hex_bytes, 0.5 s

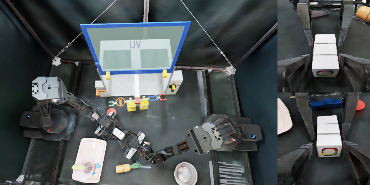R -87 977 141, -77 36 53, 57 1 82, 49. L -113 982 163, 71 49 -50, -57 -1 -82, 49. Camera 1000, 1 92 39, 100 -1 0

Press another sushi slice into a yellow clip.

7F98027CC7F080380FFFF7FD8028038027F9802FFF
